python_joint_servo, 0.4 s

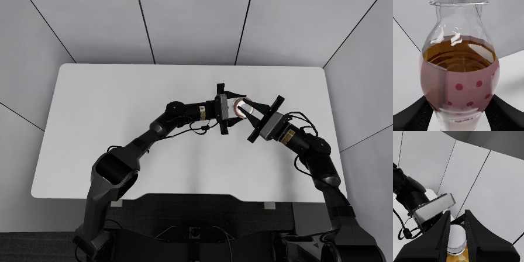R joints 1 81 -52 -75 -53 39, 365 -134 360, 61 79 -4, 74 -55 39, 17. L joints -34 127 -99 80 -42 -37, 418 -151 243, 22 -96 -18, -88 -11 -47, 61. Camera 40 -7 1014, 35 1 -94, 2 -100 0
right.servo_j([0.020, 1.410, -0.901, -1.314, -0.929, 0.675])
right.gripper.move(0.017)
left.servo_j([-0.601, 2.212, -1.736, 1.398, -0.739, -0.642])
left.gripper.move(0.061)

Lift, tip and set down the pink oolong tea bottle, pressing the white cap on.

right.servo_j([-0.089, 1.476, -0.929, -1.600, -0.898, 1.106])
right.gripper.move(0.016)
left.servo_j([-0.658, 2.297, -1.855, 1.662, -0.728, -1.184])
left.gripper.move(0.021)
